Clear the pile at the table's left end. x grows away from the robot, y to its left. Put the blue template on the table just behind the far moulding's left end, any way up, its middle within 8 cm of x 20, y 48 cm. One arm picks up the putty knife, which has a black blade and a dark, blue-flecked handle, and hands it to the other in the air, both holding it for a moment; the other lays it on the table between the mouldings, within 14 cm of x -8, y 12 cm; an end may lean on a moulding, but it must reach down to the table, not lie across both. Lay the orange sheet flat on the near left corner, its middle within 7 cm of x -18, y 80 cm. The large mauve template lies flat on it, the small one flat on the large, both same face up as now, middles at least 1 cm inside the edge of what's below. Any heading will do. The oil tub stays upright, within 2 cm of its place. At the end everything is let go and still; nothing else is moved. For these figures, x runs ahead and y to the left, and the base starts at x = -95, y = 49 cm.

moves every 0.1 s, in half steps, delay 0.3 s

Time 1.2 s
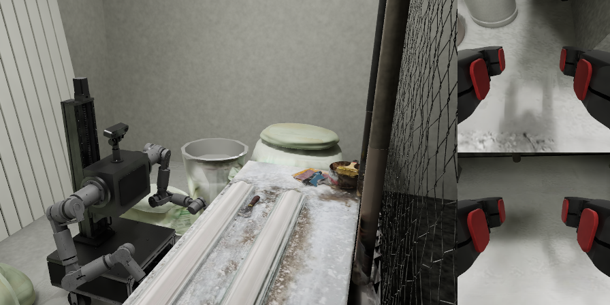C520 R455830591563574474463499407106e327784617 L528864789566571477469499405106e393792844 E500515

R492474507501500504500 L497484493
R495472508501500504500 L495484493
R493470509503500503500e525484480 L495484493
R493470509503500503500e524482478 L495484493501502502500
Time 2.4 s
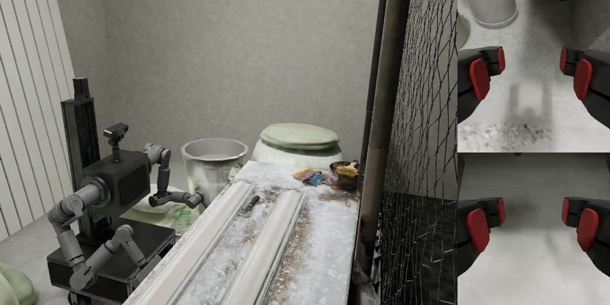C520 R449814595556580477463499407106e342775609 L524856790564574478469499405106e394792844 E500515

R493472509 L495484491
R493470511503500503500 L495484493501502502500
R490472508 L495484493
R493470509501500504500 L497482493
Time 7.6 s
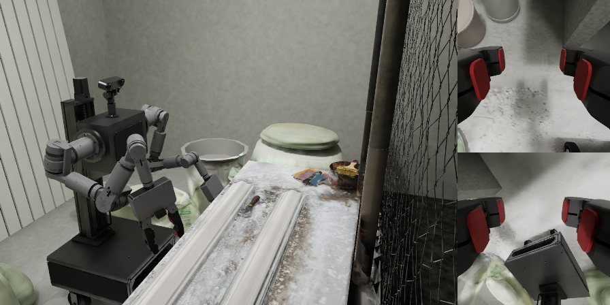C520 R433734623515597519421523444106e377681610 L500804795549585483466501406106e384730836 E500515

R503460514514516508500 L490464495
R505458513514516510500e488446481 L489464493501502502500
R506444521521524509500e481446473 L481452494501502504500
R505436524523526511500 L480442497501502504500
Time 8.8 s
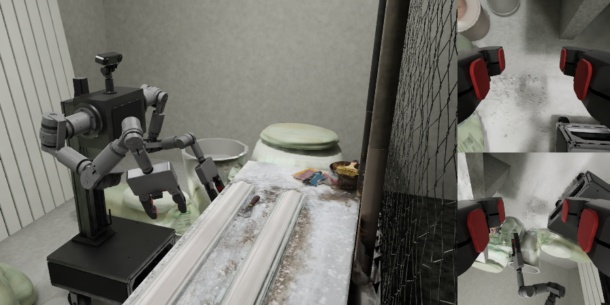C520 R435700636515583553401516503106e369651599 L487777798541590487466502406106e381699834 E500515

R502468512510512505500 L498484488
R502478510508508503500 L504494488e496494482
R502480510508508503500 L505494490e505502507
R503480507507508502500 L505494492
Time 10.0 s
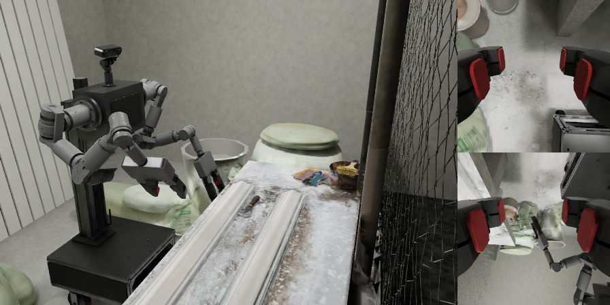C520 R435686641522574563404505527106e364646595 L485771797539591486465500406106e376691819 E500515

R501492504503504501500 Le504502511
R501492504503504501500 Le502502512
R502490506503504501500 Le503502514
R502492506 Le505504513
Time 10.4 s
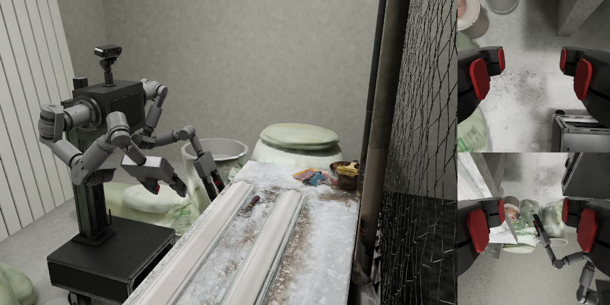C520 R435685641523573564405503530106e363646595 L485771797539591486465500406106e376691818 E500515

R501492504503502501500 Le503504514
R501490504504504500500e492496490 Le503504514
R501490504e490496491 Le503504514
R501492504503504501500 Le505504513
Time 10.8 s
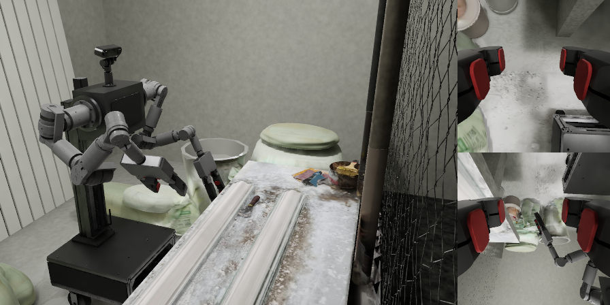C520 R435683642524572565405502532106e363646594 L485771797539591486465500406106e376691818 E500515

R501492504 Le503504514
R501496502 Le503504514
Le503504514
Le503504514
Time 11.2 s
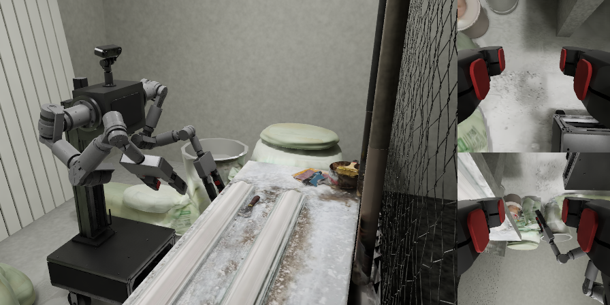C520 R435681643525571566406500535106e362646593 L485771797539591486465500406106e376691818 E500515

Le503504514
Le505504513
E540684
E540684
E516641
E501571
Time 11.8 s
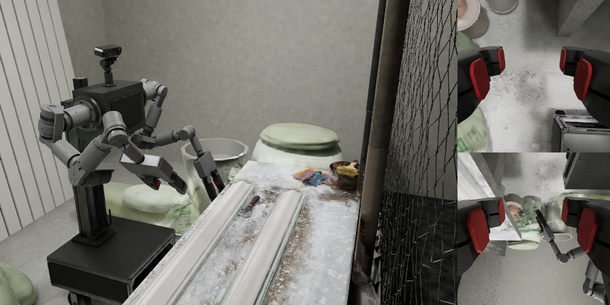C520 R436681643525571566406500535106e362646593 L485771797539591486465500406106e376691818 E502524

E500517
hold
hold
Le500500500
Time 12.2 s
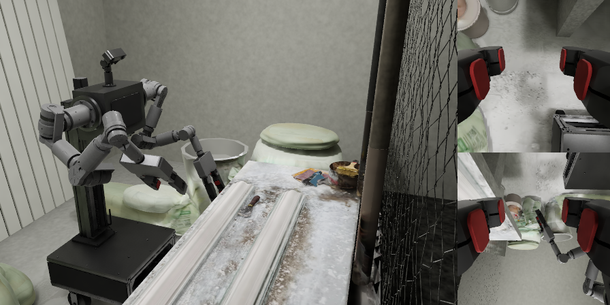C520 R436681643525571566406500535106e362646593 L485771797539591486465500406106e376691819 E508552

L500500500498498500500e505500505
L500502500495496503500e511502512
L500504500491494506500e517506521
L502502500487490507500e522506526
L502500498485488507500e523506530
L503498497484488510500e528506535
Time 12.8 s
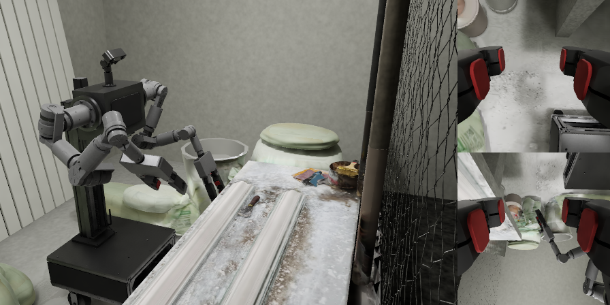C520 R436681643525571566406500535106e362646593 L485772797538591484467497406106e378692821 E508552

L506492499482488510500e534506540
L508484498478486511500e536504543
L510476498476484512500e539502546
L515466495476484512500e542500550
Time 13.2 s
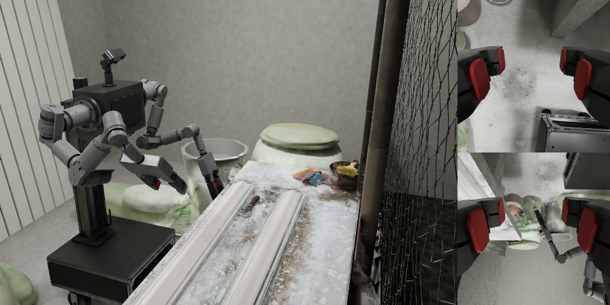C520 R436681643525571566406500535106e362646593 L485772797534591476476484404106e384693828 E508552

L517456494476484512500e546496551
L520444496474484512500e547492553
L521432495474486510500e549488554
L523420493474488510500e549486554
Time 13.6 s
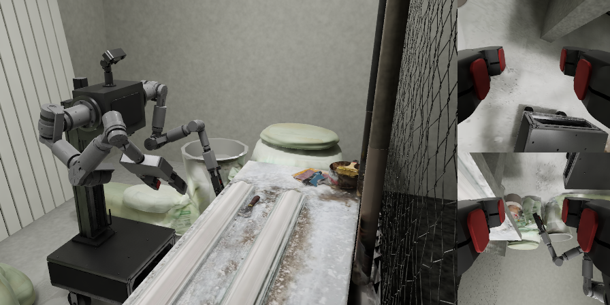C520 R436681643525571566406500535106e362646593 L488765796530589464490466407106e392693838 E508552

L521410491474488510500e551482552
L521398491473488508500e549478552
L514390491473492508500e545474553
L512384491473494508500e546472551
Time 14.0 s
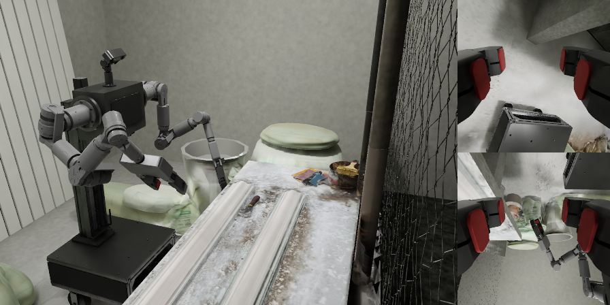C520 R436681643525571566406500535106e362646593 L492750795527583451502449414106e402690849 E508552

L508380492475496506500e544470548
L501380494477498505500e537468547
L495380495479500505500e535466545
L488384494482500504500e532466540
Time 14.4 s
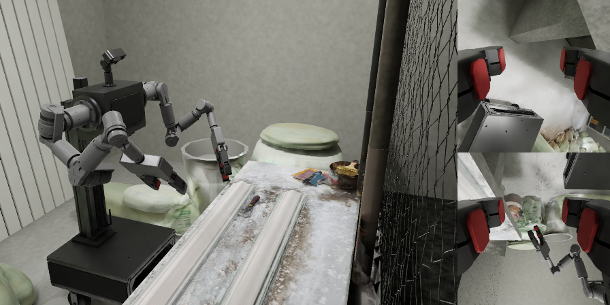C520 R436681643525571566406500535106e362646593 L495727793526574437510434426106e411685859 E508552

L483390496484502502500e527468537
L479398497486504501500e524470534
L477408499488504501500e521470528
L477420499490504500500e518474525
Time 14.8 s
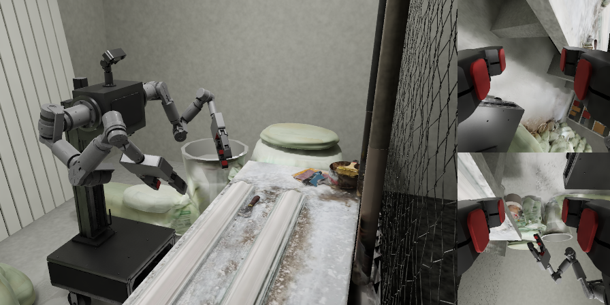C520 R436681643525571566406500535106e362646593 L493704792524565428512425435106e418679868 E508552

L477434499492504500500e513478522
L480448501494504499500e510482516
L484462502e507486513
L492478500e506490507
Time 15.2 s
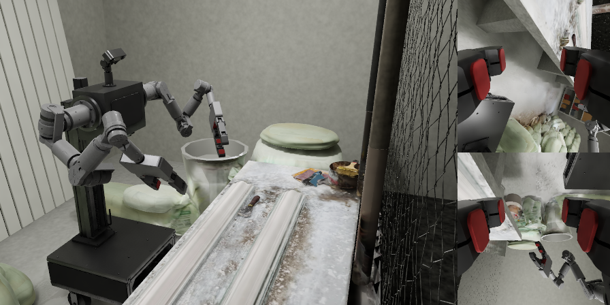C520 R436681643525571566406500535106e362646593 L489687792522560423510420441106e422674873 E508552

L496490499e502496502
L498496500
hold
hold
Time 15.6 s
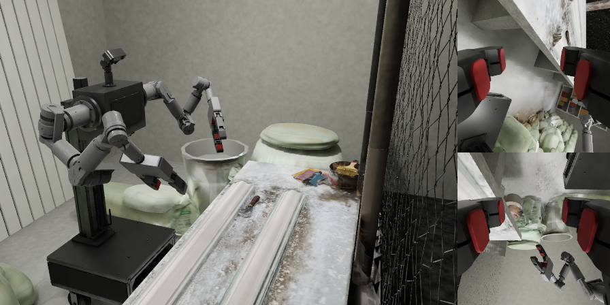C520 R436681643525571566406500535106e362646593 L487683792521559422510419442106e423672875 E508552

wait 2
B504502501
B509504500
B513507499
B517508499
B518510499
B518510499
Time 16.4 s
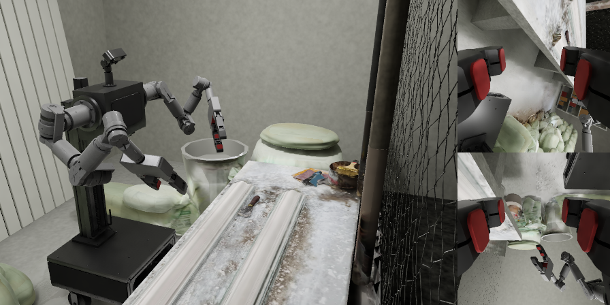C520 R437681643525571566406500535106e363646593 L488683792521559422510419442106e425672875 E508552

B518510499
B518510498
B518510498
B518510498
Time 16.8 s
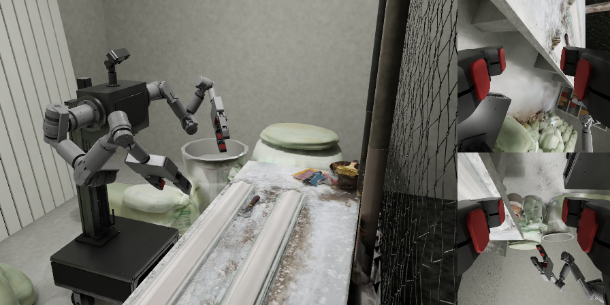C520 R441681643525571566406500535106e367646594 L492683793521559422510419442106e429672875 E508552

B518509498
B518509498
B518509498
B518510498
